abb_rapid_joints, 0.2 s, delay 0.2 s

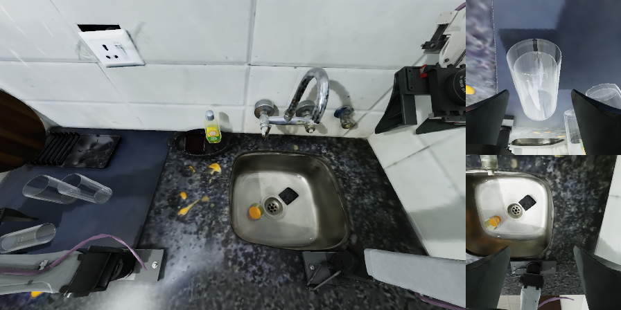R joints -11 87 110 -88 -4 -10, 274 -356 297, 43 0 -90, 0 -100 0, 87. L joints 82 111 79 -61 3 -22, 65 613 44, 5 -6 -100, 97 25 3, 86. Camera 53 2 543, 51 1 -86, 1 -100 0
T_ROB_R: MoveAbsJ [-10.9,86.7,110.5,-88.5,-4.3,-9.6], vmax, fine, tool0;
T_ROB_R: g_MoveTo 87.0;
T_ROB_L: MoveAbsJ [82.2,111.0,78.6,-60.6,3.0,-22.2], vmax, fine, tool0;
T_ROB_L: g_MoveTo 86.4;

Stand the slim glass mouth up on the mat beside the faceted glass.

T_ROB_L: MoveAbsJ [76.8,93.5,59.5,-41.4,-8.2,-27.5], vmax, fine, tool0;
T_ROB_L: g_MoveTo 87.0;
